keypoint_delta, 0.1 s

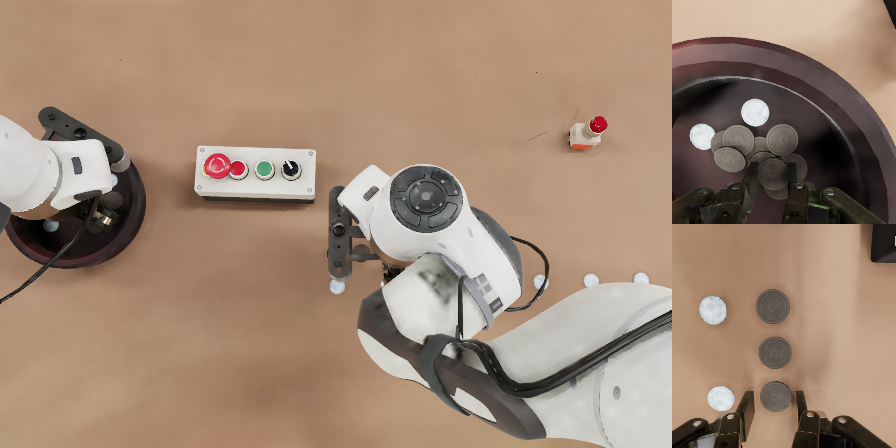R 99 874 120, 0 100 0, -1 0 100, 39. L -348 854 176, 0 100 0, 87 0 -49, 28. Camera 892, 2 98 18, 100 -2 0

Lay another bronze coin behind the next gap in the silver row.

R500484500501499488500499511 L500484500476499514524499486
